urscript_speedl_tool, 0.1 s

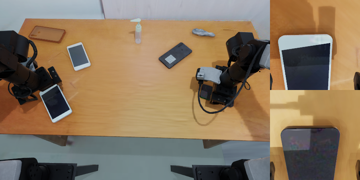R 312 526 247, 0 100 4, 33 -4 94, 98. L -326 500 238, -2 99 15, 82 -7 57, 98. Camera 554, 0 90 43, 100 0 0

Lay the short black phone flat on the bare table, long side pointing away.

speedl(in_tool([-0.005, -0.011, 0.031, 0.10, -0.04, 0.00]), a=5) # right
rq_move(0) # right
speedl(in_tool([0.000, 0.000, 0.000, 0.00, 0.00, 0.00]), a=5) # left
rq_move(0) # left
